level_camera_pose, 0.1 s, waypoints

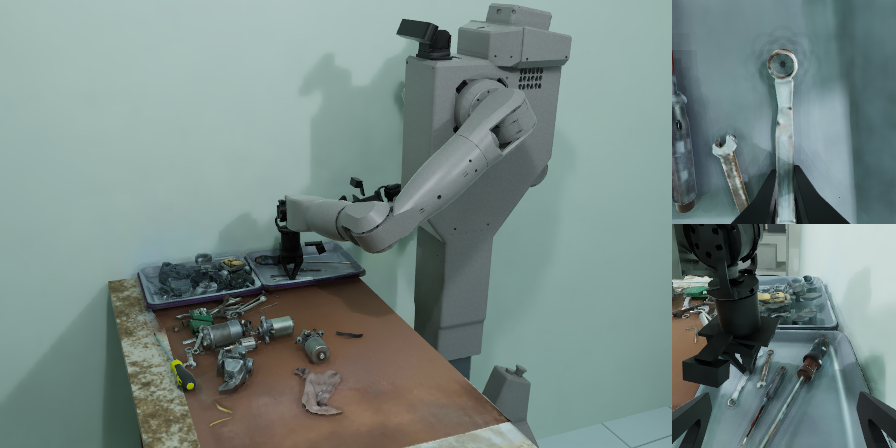R 1 706 1998, -91 21 -36, -36 0 93, 89. L -135 851 1875, 0 100 0, 14 0 -99, 10. Camera 868, 0 34 94, 100 0 0
R500677749409521464464500593089 L466713719500600500514500401010

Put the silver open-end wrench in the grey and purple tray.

R500677749409521464463500593089 L466710719499600500513500401019
